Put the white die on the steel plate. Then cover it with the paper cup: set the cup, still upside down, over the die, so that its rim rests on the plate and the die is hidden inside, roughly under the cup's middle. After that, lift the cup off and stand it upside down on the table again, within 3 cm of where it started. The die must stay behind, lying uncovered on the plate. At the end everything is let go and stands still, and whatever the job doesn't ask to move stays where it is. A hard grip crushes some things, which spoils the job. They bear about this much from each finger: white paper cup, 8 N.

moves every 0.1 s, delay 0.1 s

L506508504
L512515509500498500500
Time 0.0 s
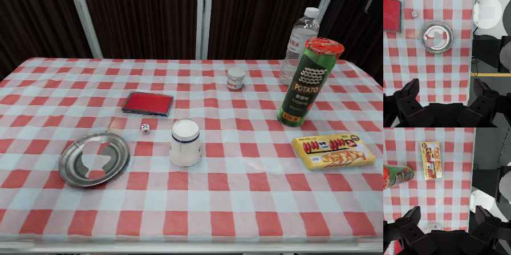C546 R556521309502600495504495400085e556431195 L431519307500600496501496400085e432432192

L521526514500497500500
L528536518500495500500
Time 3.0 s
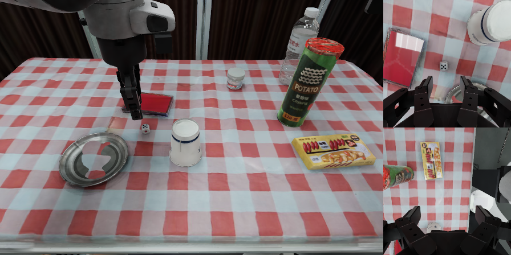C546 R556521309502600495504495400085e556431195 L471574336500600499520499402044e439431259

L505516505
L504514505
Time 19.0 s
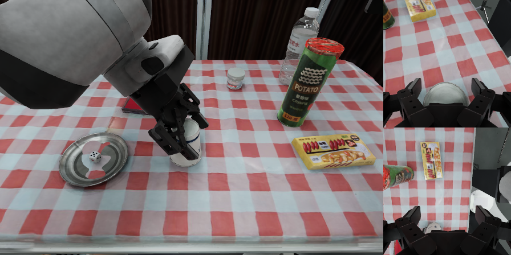C546 R556521309502600495504495400085e556431195 L506580318562577483473500404075e440437270

L500499500499500500475
L500499500499500500483
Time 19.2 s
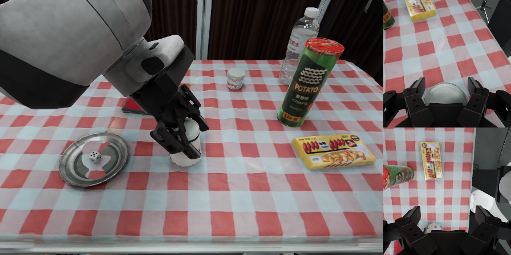C546 R556521309502600495504495400085e556431195 L506580319562577483473500404058e440437270

L500499499499500500492
hold
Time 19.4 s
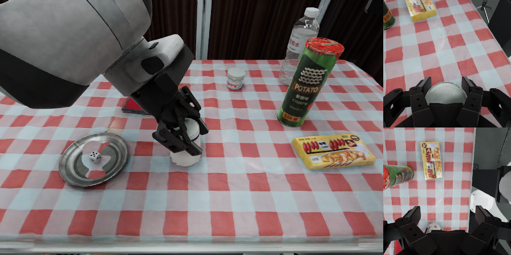C546 R556521309502600495504495400085e556431195 L506580319562577483473500404050e440437270

L498489498
L496479498
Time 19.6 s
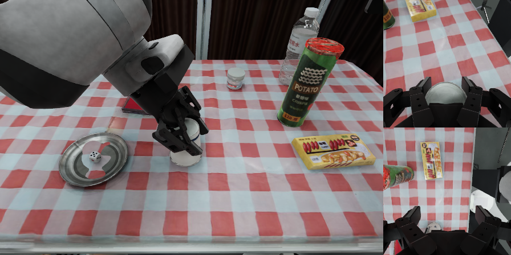C546 R556521309502600495504495400085e556431195 L506580319562577483473500404050e440437270

L491471498
L486465498
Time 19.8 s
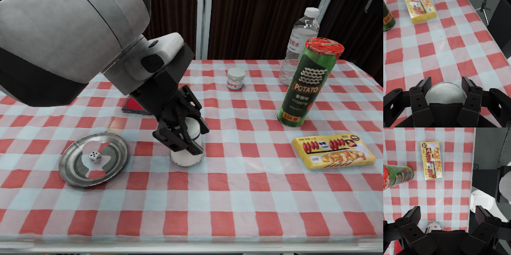C546 R556521309502600495504495400085e556431195 L506578319563576482473500404050e440436268

L486472497
L486481494
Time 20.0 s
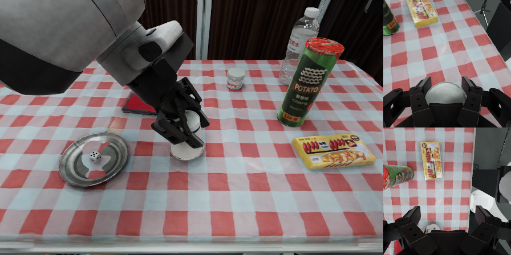C546 R556521309502600495504495400085e556431195 L505573320563576483473500404050e440434265

L488490492
L490495491
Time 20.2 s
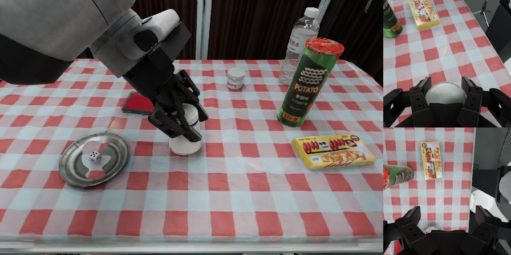C546 R556521309502600495504495400085e556431195 L504572320563576483473501404050e439433263

L492497492
L492497493
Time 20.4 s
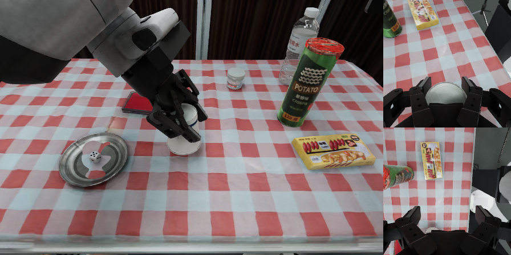C546 R556521309502600495504495400085e556431195 L504572319562576483473500404050e439433262

L493496495
L495496496
